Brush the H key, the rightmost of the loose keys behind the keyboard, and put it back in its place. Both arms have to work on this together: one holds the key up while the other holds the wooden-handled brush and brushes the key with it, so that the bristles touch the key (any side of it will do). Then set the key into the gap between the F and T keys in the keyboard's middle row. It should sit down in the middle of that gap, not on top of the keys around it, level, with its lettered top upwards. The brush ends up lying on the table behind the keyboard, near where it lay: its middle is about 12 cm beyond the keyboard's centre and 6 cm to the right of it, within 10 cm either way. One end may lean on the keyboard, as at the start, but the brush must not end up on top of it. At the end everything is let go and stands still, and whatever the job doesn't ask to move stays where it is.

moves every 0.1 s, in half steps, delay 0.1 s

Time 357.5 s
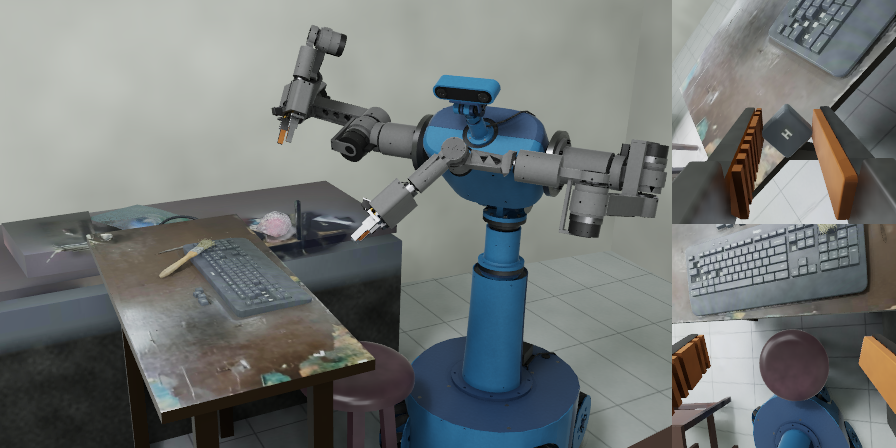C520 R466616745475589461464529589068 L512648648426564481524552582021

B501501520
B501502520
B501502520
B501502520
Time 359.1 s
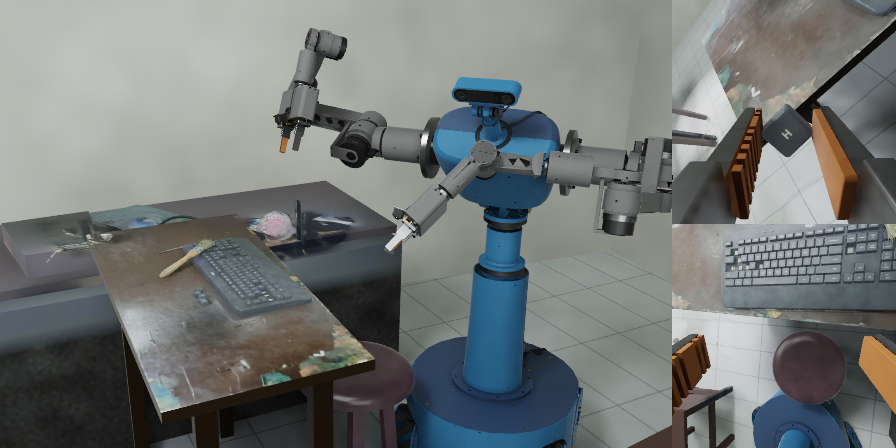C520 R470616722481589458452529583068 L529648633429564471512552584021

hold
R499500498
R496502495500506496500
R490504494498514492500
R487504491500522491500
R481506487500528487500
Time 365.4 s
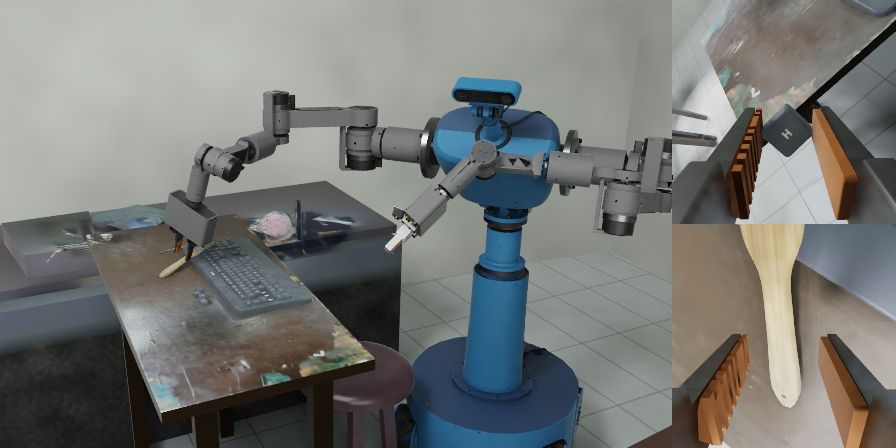C520 R401681704472594519578534447031 L529648633429564471512552584021

R497506499
R497504499
R497504499
R497504499
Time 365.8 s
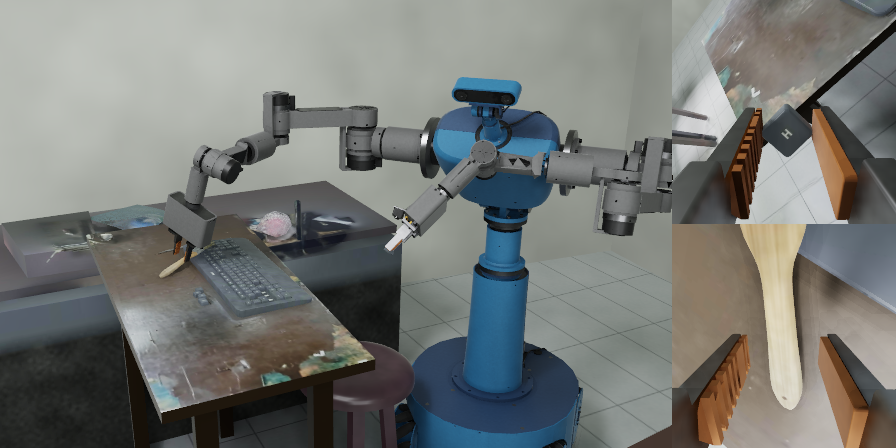C520 R400682704472594519578534447031 L529648633429564471512552584021

R498504496
R498504496
R497502499
R497502499
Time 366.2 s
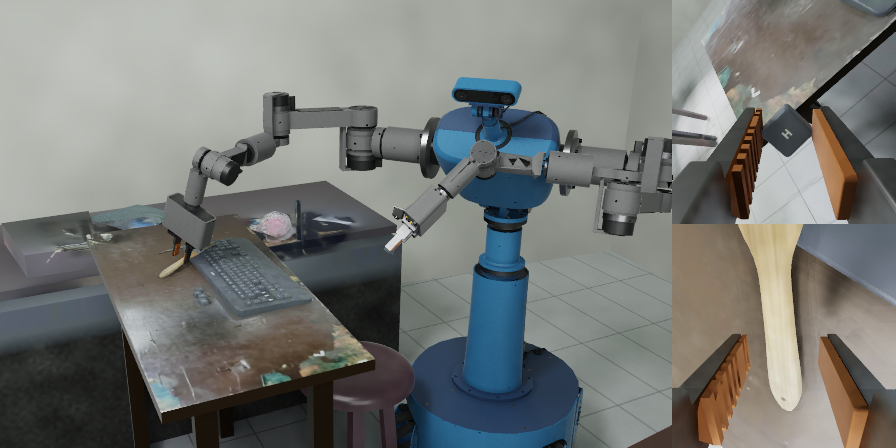C520 R400683704472594519578534447031 L529648633429564471512552584021

R497504499
R497504499
R497504499
R499502498
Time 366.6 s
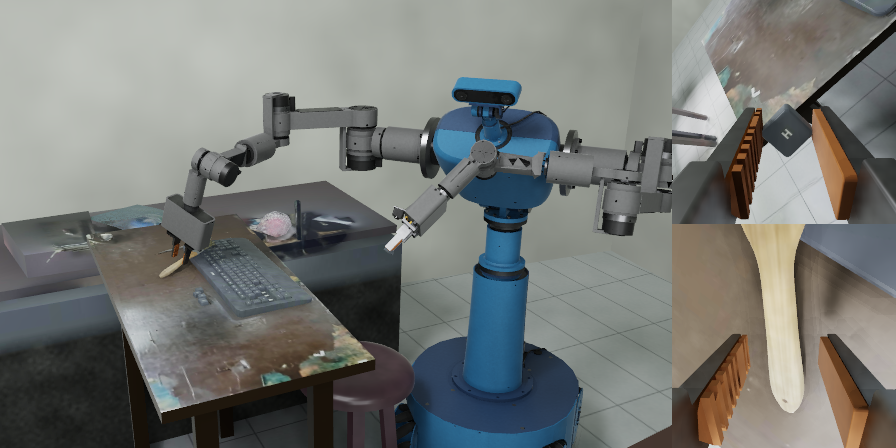C520 R399684704472594519578534447031 L529648633429564471512552584021

hold
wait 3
R496510500
R493520503500502500500
R494522505
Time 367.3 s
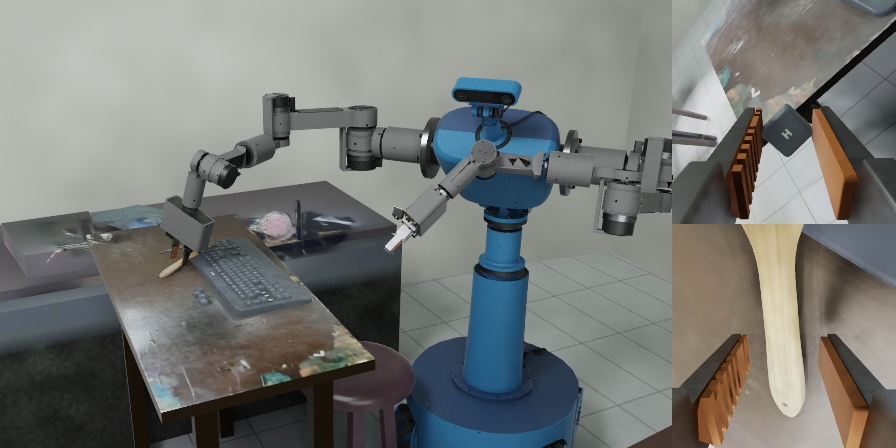C520 R398685704472594519578534447031 L529648633429564471512552584021

R493522503
R496512502500502500495
R500502500500502500495
R500500500500500500493
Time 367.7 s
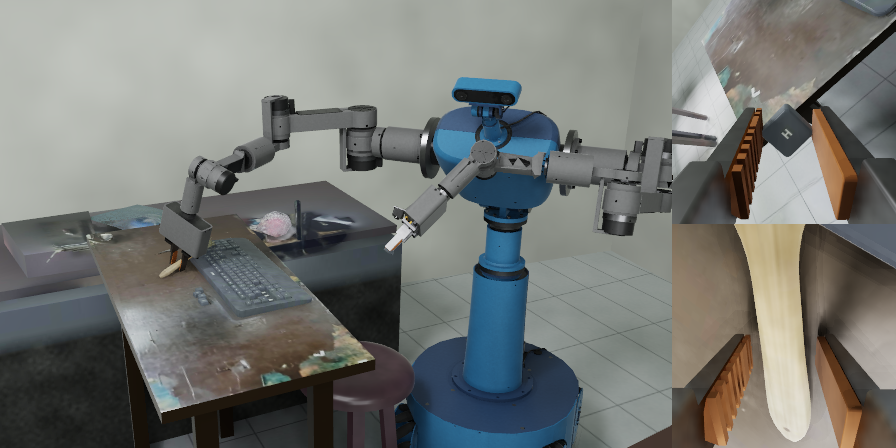C520 R397689705472594520577534447028 L529648633429564471512552584021

R500500500500500500495
R500500500500500500493
R502500499500500500495
R500500500500500500493
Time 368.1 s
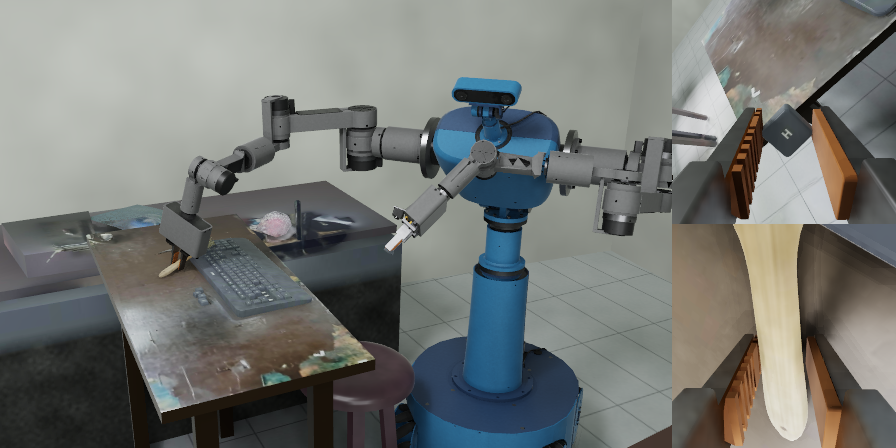C520 R397689704472594520577534446020 L529648633429564471512552584021

R500500500500500500495
R500500500500500500493
R499500498500500500495
R499500498500500500495
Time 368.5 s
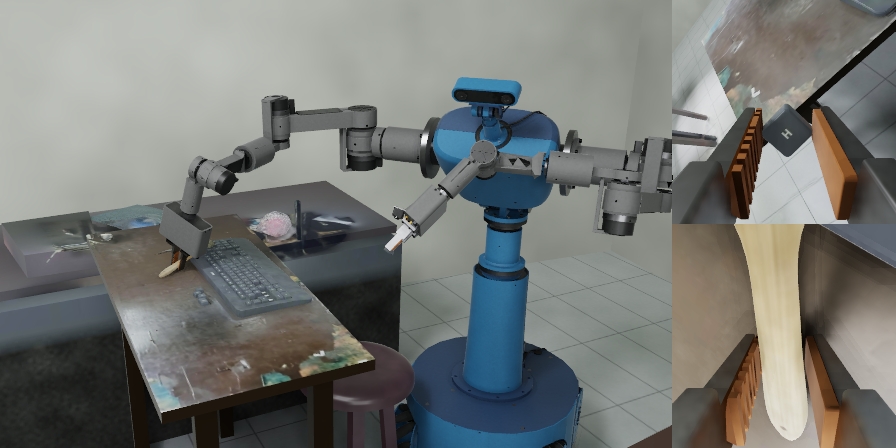C520 R397689704472594520577534446019 L529648633429564471512552584021

R500488500500500500507
R500476500
R500472500
R500472500
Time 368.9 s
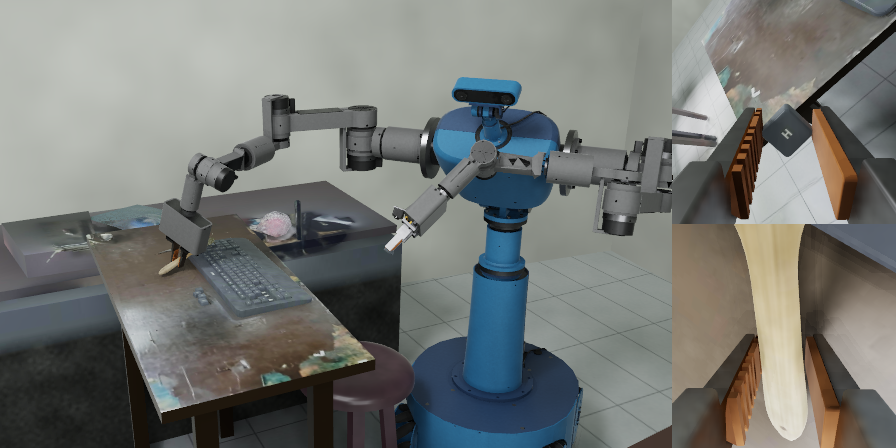C520 R397686705473594520577534446019 L529648633429564471512552584021

R499472498
R499474498
R501474497
R501472497
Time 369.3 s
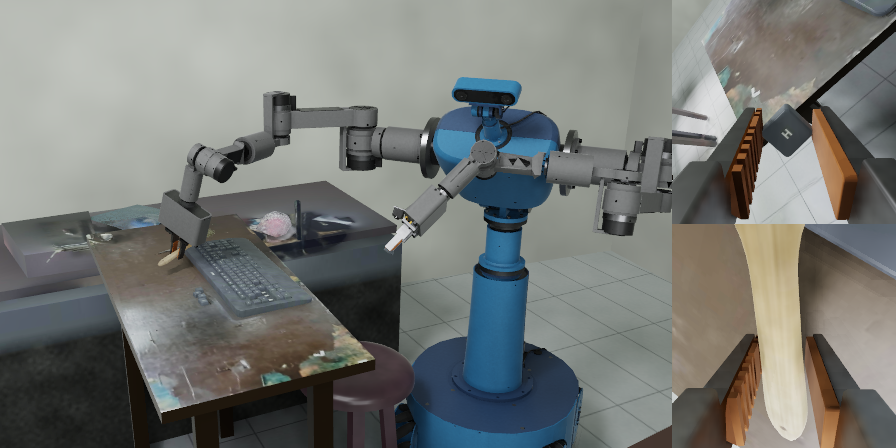C520 R397680705473594520577534446019 L529648633429564471512552584021

R500472500
R500472500
R499472498
R499474498
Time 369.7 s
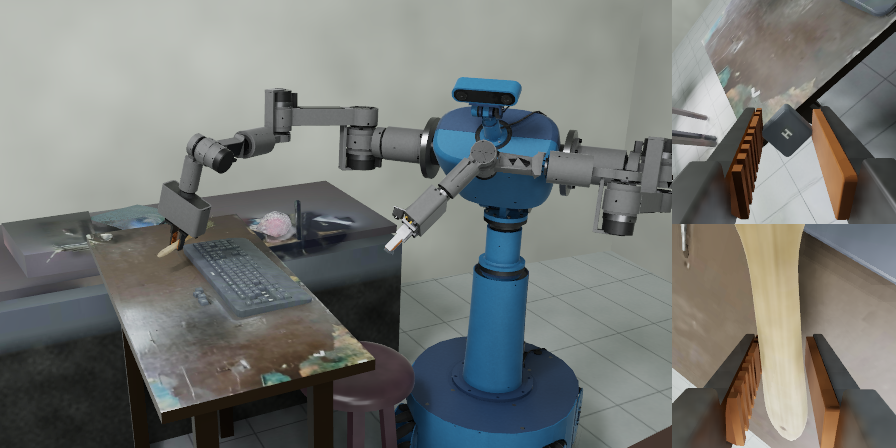C520 R397674705473594520577534446019 L529648633429564471512552584021

R499486498
hold
hold
hold
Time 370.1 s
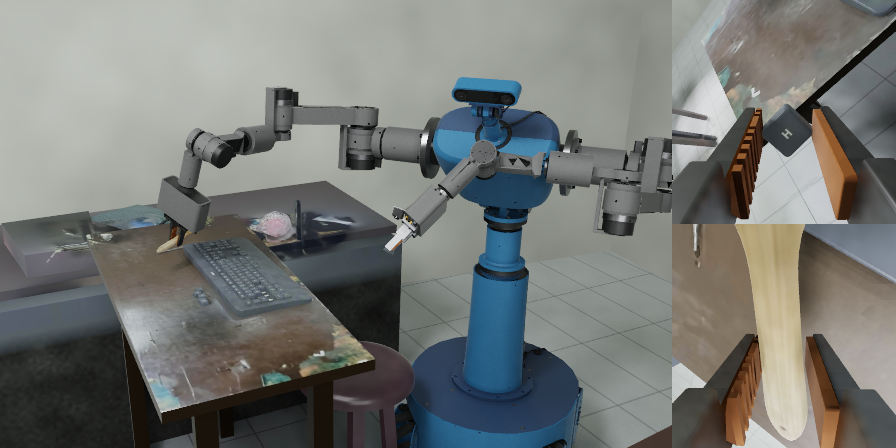C520 R397672704473594520577534446019 L529648633429564471512552584021

R501500497
R506500490496502502500
R510500480494506501500
R515498471492508502500
R521498461490510503500
R527498454487510502500
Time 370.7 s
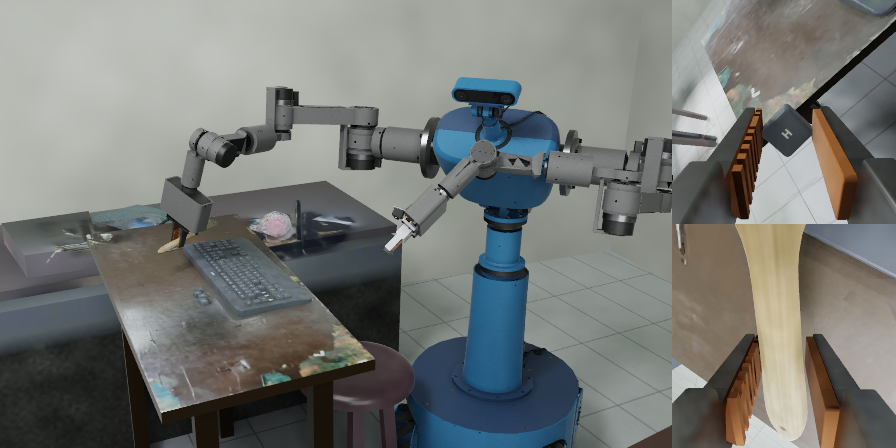C520 R400671700472595517574532441019 L529648633429564471512552584021

R535498448485514501500
R539498443484516499500
R543496437484516499500
R550494434482520500500
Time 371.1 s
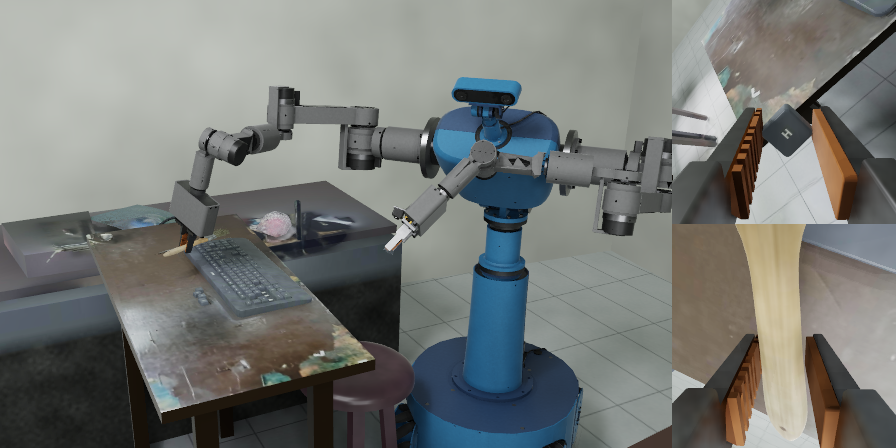C520 R407671689473596509565525428019 L529648633429564471512552584021

R557494430481522498500
R562494430482522495500
R566494430481522493500
R572492432480524492500
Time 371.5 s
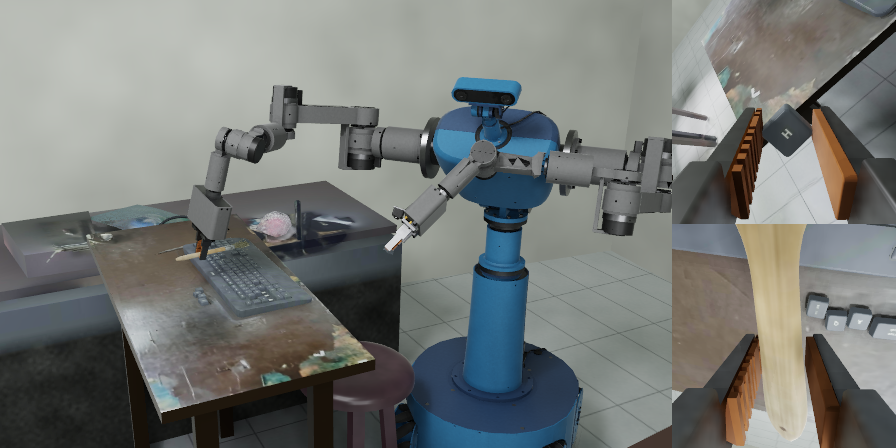C520 R420670673476597500551513415019 L529648633429564471512552584021

R576492432480524492500
R580492435482524491500
R584490440484526490500
R588490442485526487500
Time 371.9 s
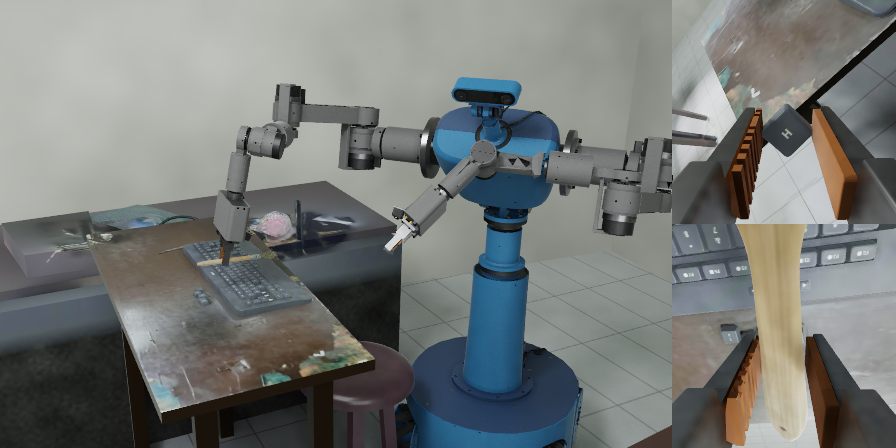C520 R437668659482598490532497405019 L529648633429564471512552584021

R590492448487524486500
R588492453487526486500
R588492457489524486500
R589492464490524485500
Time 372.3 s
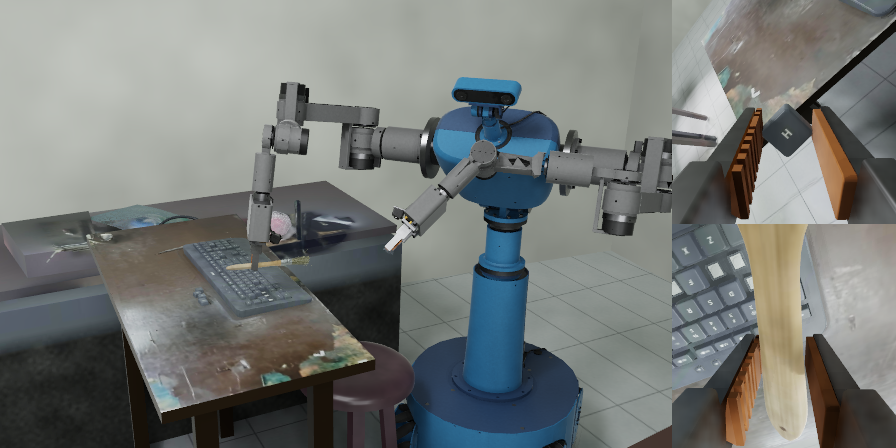C520 R456666648489598483510484402019 L529648633429564471512552584021

R586492467493524486500
R583492473493522486500
R580494477496520487500
R572494483498518486500
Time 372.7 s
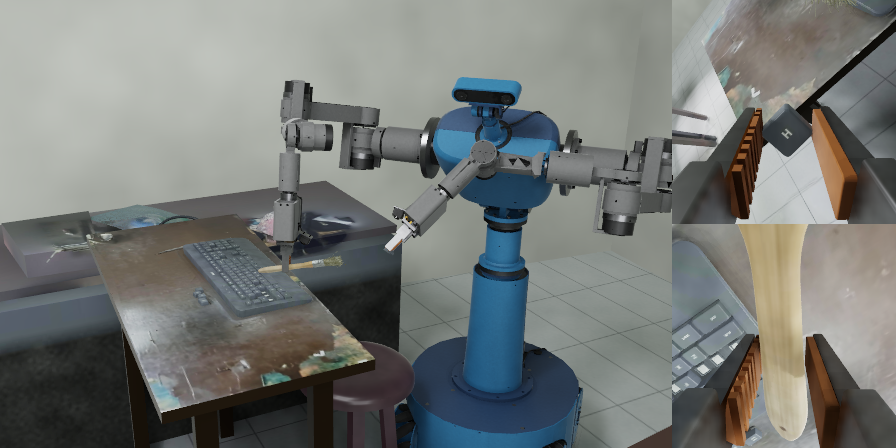C520 R475665641496598479490479403019 L529648633429564471512552584021

R566496486497516488500
R559496489497516490500
R554496492499514489500
R544498494500510491500
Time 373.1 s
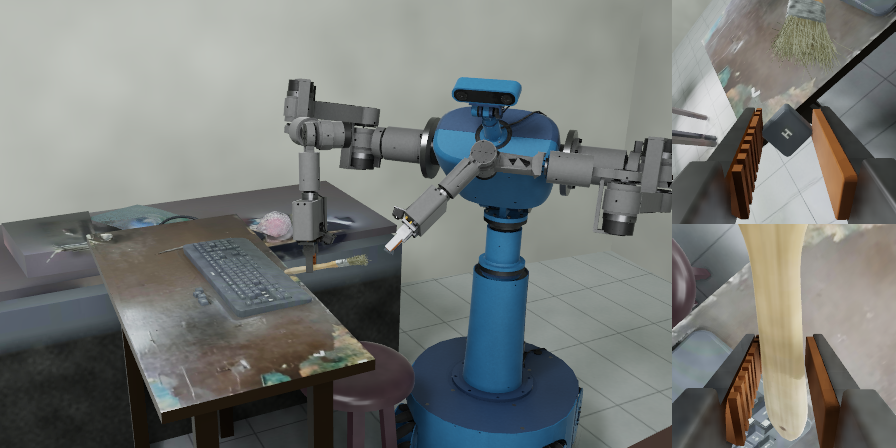C520 R488663638502597478474479406019 L529648633429564471512552584021

R536498496499508494500
R525498497500506496500
R513500498
R506500499
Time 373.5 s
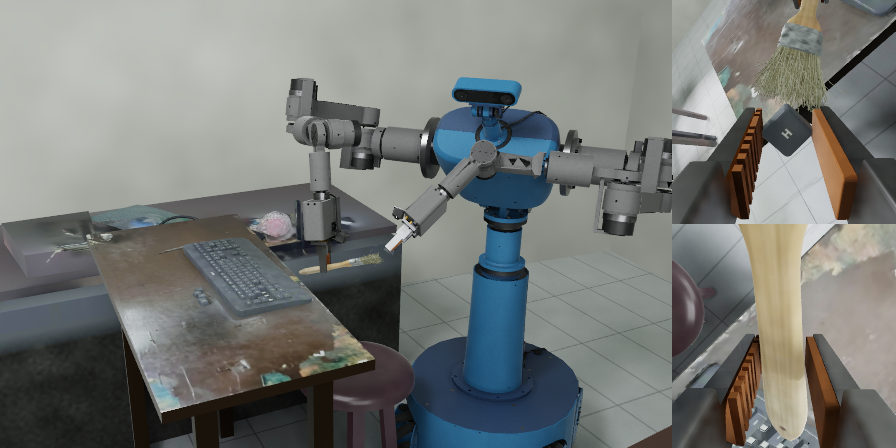C520 R495663637505597477469480407019 L529648633429564471512552584021

hold
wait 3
R510494497
R519486493
R522484491502500499500
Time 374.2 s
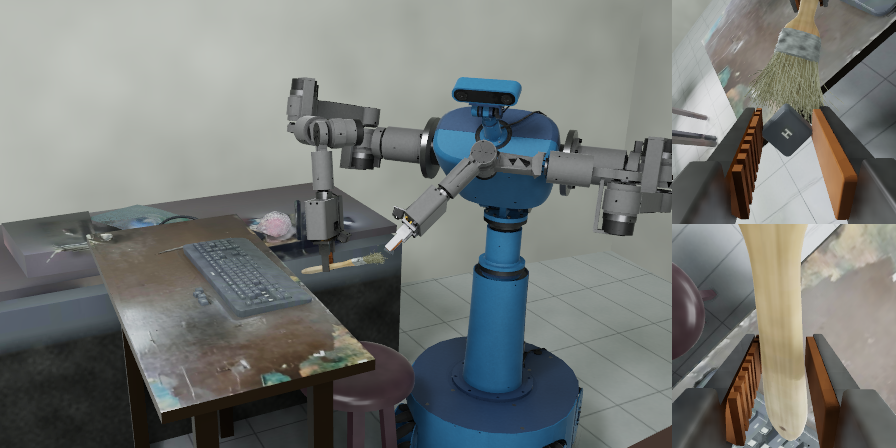C520 R497662637505597477468480407019 L529648633429564471512552584021

R522486491
R515492495
R514498502502498499500
R518498509
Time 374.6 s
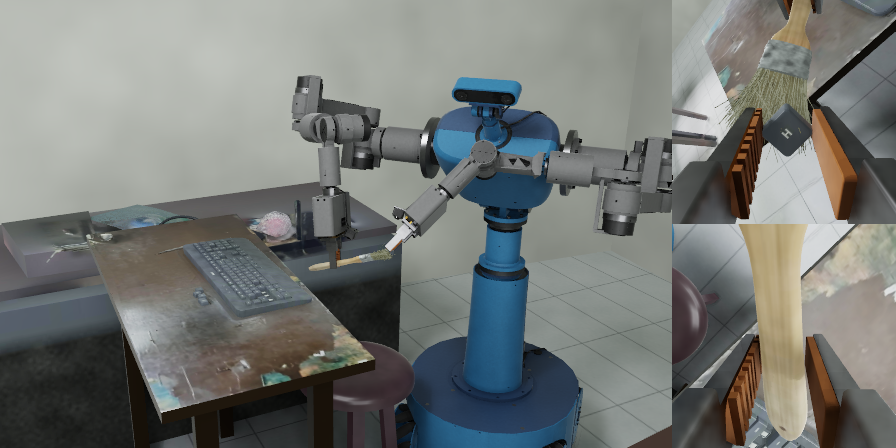C520 R501660636506597478469481407019 L529648633429564471512552584021

R516502515
R512506516
R503498505
R495490494
